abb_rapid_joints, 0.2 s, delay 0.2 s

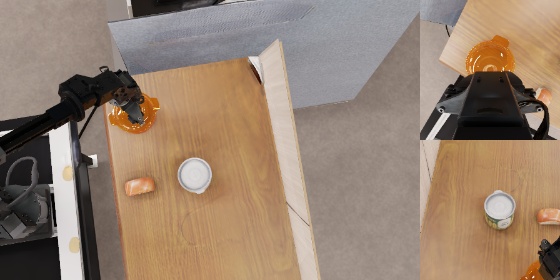R joints 37 3 25 -2 61 1, 228 171 80, -2 -1 -100, 60 -80 0, 38. Camera 364 -52 915, 2 17 -99, 99 -12 0
MoveAbsJ [36.8,2.6,25.3,-1.8,61.2,0.5], vmax, fine, tool0;
g_MoveTo 37.6;

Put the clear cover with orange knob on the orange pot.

MoveAbsJ [39.8,-2.0,19.0,-1.7,69.5,3.5], vmax, fine, tool0;
g_MoveTo 38.3;
